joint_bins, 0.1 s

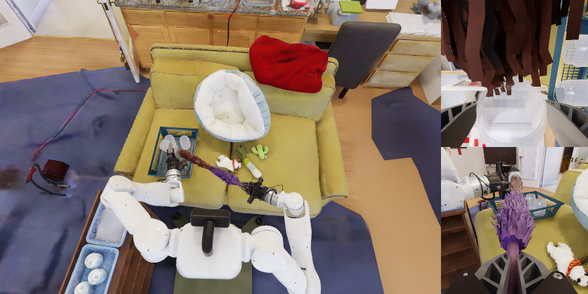R joints -121 -54 111 -123 22 18 64, 334 -124 215, 42 83 -37, 89 -45 0, 5. L joints 14 -41 45 -105 -52 41 86, 546 281 210, 98 20 0, 0 -1 -100, 64. Camera -109 -45 1403, 49 3 -87, 6 -100 0

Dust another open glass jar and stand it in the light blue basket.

127 128 128 127 128 128 128 0 128 128 128 128 128 129 128 68
